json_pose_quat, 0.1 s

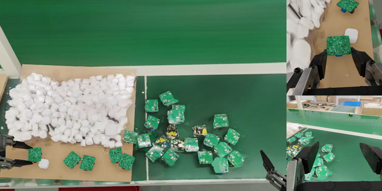R 428 -328 168, 92 28 -26, 29 -96 0, 73. L 487 333 17, 8 -70 -71, -99 -11 0, 41. Camera 109 16 1064, 47 -2 -88, -4 -100 0
{"right": {"position": [0.428, -0.328, 0.168], "rotation": [0.087, -0.786, -0.116, -0.601], "gripper": 0.073}, "left": {"position": [0.487, 0.333, 0.017], "rotation": [0.253, 0.688, -0.618, 0.284], "gripper": 0.041}}

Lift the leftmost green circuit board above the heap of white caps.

{"right": {"position": [0.435, -0.295, 0.168], "rotation": [0.117, -0.788, -0.161, -0.582], "gripper": 0.062}, "left": {"rotation": [0.253, 0.687, -0.619, 0.283], "gripper": 0.000}}
